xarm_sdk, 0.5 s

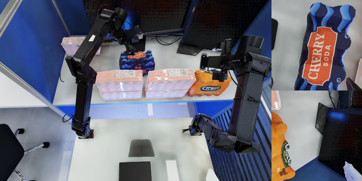R 249 -344 306, 68 0 -73, 73 -1 68, 87. L 422 43 215, 16 -44 -88, -96 -29 -3, 88. Camera -181 38 828, 47 -2 -88, -3 -100 1
right.set_servo_cartesian([248.8, -344.2, 305.6, 136.8, -0.2, 89.5])
right.set_gripper_position(846)
left.set_servo_cartesian([421.6, 43.2, 215.0, -178.0, -27.8, -74.3])
left.set_gripper_position(850)

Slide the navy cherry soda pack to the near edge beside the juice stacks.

right.set_servo_cartesian([251.5, -344.4, 309.4, 135.6, -0.3, 89.7])
right.set_gripper_position(850)
left.set_servo_cartesian([413.6, 3.7, 187.9, -175.3, -23.7, -84.7])
left.set_gripper_position(846)
